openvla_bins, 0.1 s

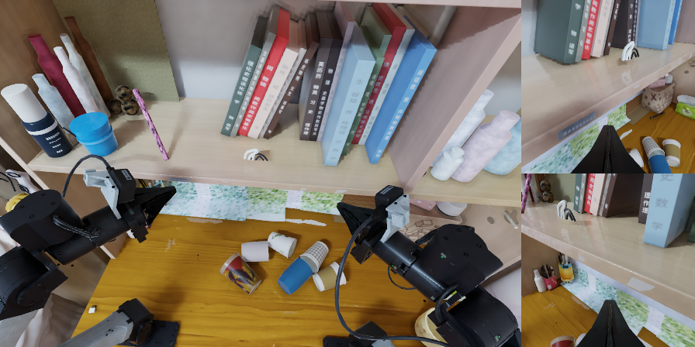R 161 69 495, -59 -54 59, 80 -44 41, 0. L -179 36 496, 75 -45 48, 66 57 -50, 0. Camera 868, 1 -68 -74

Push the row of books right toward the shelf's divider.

127 121 121 132 132 135 0 133 121 120 133 131 125 0
